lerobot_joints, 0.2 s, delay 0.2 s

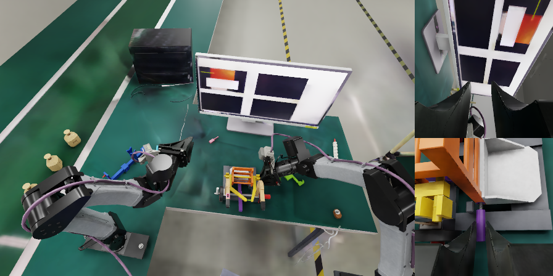R joints 36 125 77 -6 -54 -34, 304 -42 39, -19 86 -47, 97 11 -21, 11. L joints -41 77 21 49 -39 -99, 333 231 201, 100 -4 -9, 9 9 99, 24. Camera -141 80 869, 60 11 -79, 18 -98 0
{"right_j1.pos": 36.2, "right_j2.pos": 124.5, "right_j3.pos": 76.7, "right_j4.pos": -5.6, "right_j5.pos": -54.1, "right_j6.pos": -33.8, "right_grip.pos": 12, "left_j1.pos": -41.3, "left_j2.pos": 76.8, "left_j3.pos": 20.9, "left_j4.pos": 49.3, "left_j5.pos": -39.1, "left_j6.pos": -99.4, "left_grip.pos": 28}

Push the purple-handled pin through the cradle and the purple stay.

{"right_j1.pos": 37.2, "right_j2.pos": 125.1, "right_j3.pos": 78.1, "right_j4.pos": -5.4, "right_j5.pos": -53.2, "right_j6.pos": -32.5, "right_grip.pos": 0, "left_j1.pos": -41.3, "left_j2.pos": 76.8, "left_j3.pos": 20.9, "left_j4.pos": 49.3, "left_j5.pos": -39.1, "left_j6.pos": -99.4, "left_grip.pos": 28}
